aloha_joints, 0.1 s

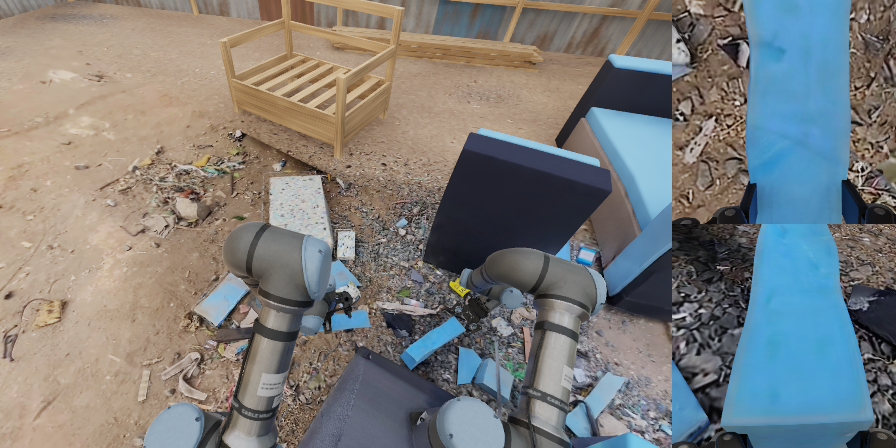R joints -118 -164 -79 -66 116 -161, 445 -557 60, -29 65 -70, 86 50 11, 59. L joints -111 -139 -120 -11 89 61, 420 -6 165, 0 -2 -100, -99 -14 0, 58. Camera -112 3 1326, 67 -4 -74, -3 -100 3
[-1.929, -2.427, -2.092, -0.187, 1.555, 1.072, 0.66, -2.064, -2.855, -1.382, -1.154, 2.026, -2.808, 0.68]

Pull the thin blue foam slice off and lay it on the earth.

[-1.909, -2.413, -2.126, -0.167, 1.555, 1.107, 0.51, -2.064, -2.855, -1.382, -1.154, 2.026, -2.808, 0.22]
